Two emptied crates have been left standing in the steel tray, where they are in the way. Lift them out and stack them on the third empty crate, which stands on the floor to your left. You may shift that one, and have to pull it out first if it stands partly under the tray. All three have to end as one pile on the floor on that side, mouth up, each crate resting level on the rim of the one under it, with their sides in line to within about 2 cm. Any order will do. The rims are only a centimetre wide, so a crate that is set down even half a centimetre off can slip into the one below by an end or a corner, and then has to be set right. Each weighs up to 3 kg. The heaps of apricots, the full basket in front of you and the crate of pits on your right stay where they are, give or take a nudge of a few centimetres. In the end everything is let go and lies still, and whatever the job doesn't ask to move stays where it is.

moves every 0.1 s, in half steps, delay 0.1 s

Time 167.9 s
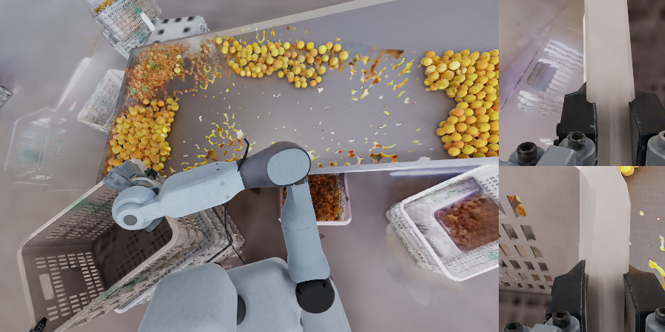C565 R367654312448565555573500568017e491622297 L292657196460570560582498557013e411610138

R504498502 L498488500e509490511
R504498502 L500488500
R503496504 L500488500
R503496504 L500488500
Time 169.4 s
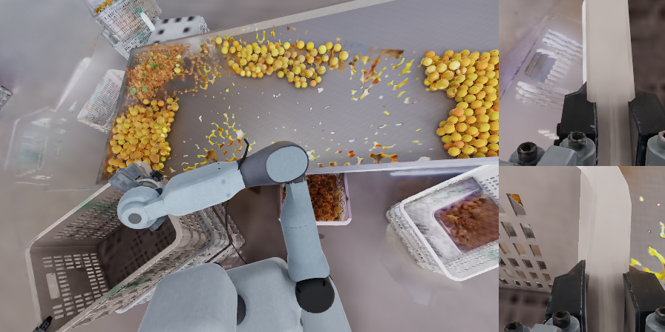C565 R368660312450568554573499568017e490625299 L293661196462572558582498557012e411606143

R504520502 L500518500e498490512
R502518500 L498514498
R502518500e507490495 L499510496
R504518501e507490495 L501508496
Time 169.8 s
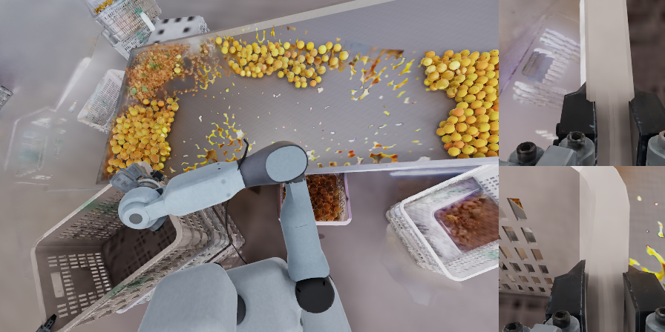C565 R368661312451568554574499568017e490626299 L293664196463572558583498556013e411605143

R504518499 L501508496
R504518499 L501508496
R504518499 L501508496
R504518499 L501508496
R504518499 L501508496
R504518499 L501508496
R504518499 L501508496
R504518499499500496534 L501508496498498498538
R504518499499500496534 L501508496498498498538
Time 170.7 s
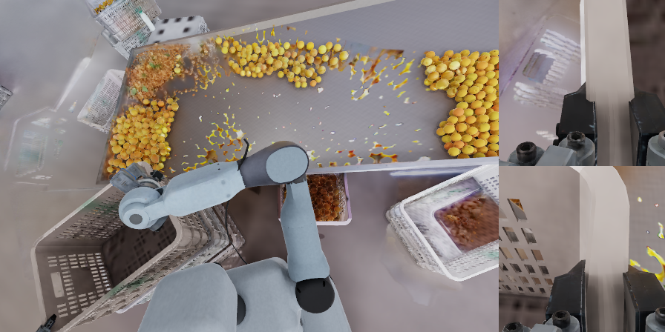C565 R368660312451568554574499568019e490625299 L293664196462572558583498556015e411605144

R502518496498498498530 L502508498498500498532
R501516496498498498511 L509512505499502496514
R500510498 L507510505
R500506498 L505508505
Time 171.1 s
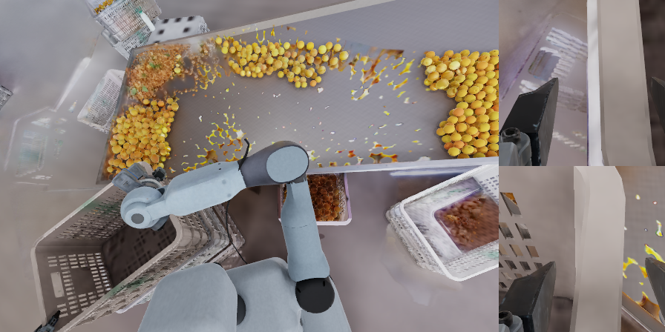C565 R368662313451568554573499568050e490625299 L292664195461573557582499557049e411605144

R499504496 L504504502
R498504498 L502504502
hold
hold
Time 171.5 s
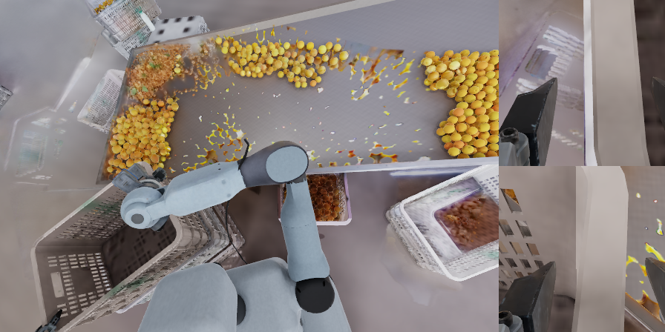C565 R368662312451569554573499568050e490626299 L293664195462573557582498557050e411605144

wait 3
R500488502503496504500 L500488500504498502500
R498476502507492509500 L500474500507498505500
R501450508512486516500e553492499 L498448498515500512500
R499434510517478522500e570496501 L494428497520500517500
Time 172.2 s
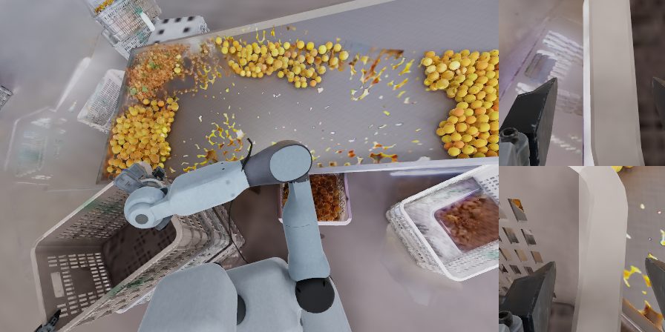C565 R367659313446564554570500571050e494626300 L293662196461570559582498557050e412606143

R515432524519476523500 L475424487518498516500
R527446528514476518500 L460430481516498514500
R536458535508478513500 L445444475511500509500
R540462537507480511500 L438454468507500507500
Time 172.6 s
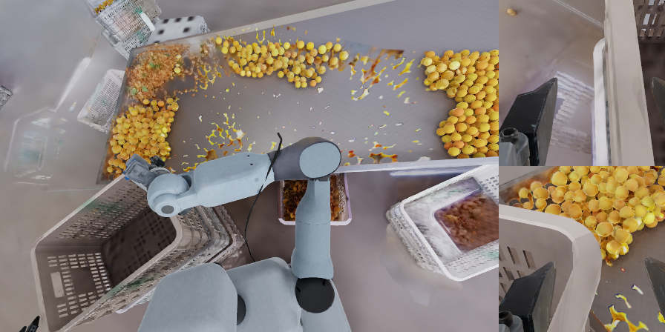C565 R370647317429549550557500582050e509629301 L287649194454559566582499557050e412610138

R532474532503486506500e570502487 L449468471505498505500e457508487
R524482521501490504500e553482477 L464476479e473506491
R512488516 L485486490
R509496511 L494490497
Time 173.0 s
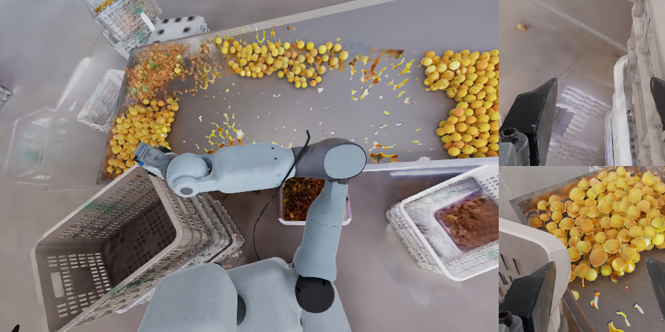C565 R374642321422545543548500588050e521632300 L279645189453556568582499558050e404611136

L500494500
L500494500
L500496500
L500496500
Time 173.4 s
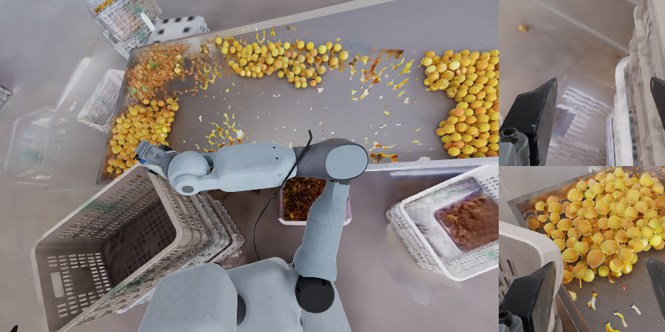C565 R375642323422545543548500588050e522632300 L279644189453556568582499558050e404611135

L500496500
hold
hold
hold
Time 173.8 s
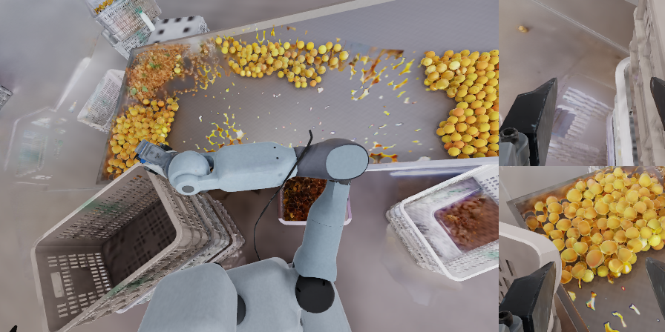C565 R376642323422545543548500588050e522632299 L279644189453556568582499558050e404611135

hold
hold
hold
hold
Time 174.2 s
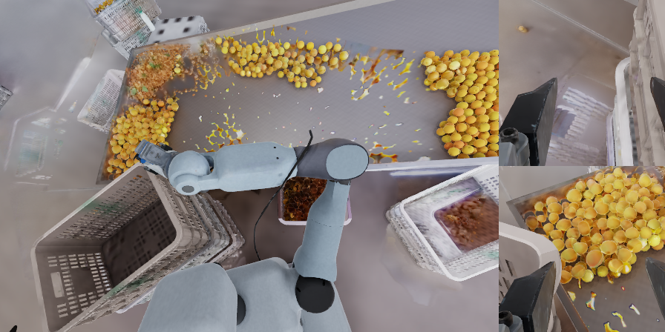C565 R376642323422545543548500588050e522632299 L279644189453556568582499558050e404611135

done
